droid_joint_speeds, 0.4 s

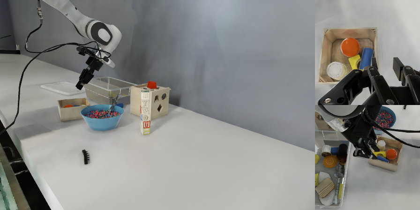R joints 31 17 -18 -107 20 91 21, 442 189 123, -56 14 -82, 25 97 0, 32. Camera 43 -746 356, 69 66 -31, 70 -71 6

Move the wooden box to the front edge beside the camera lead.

[0.01, 0.07, 0.01, -0.08, 0.03, 0.14, -0.05, 0.63]
